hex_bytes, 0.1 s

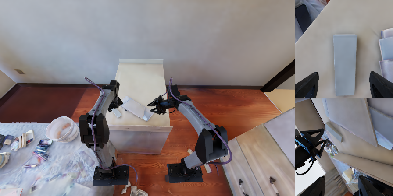R 36 614 413, -82 56 14, 46 78 -42, 39. L -228 691 460, -18 97 17, 74 2 68, 60. Camera 1046, 2 78 63, 100 -2 0

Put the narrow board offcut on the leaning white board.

7F67DE7E08148107F18DE80080080080080080056C
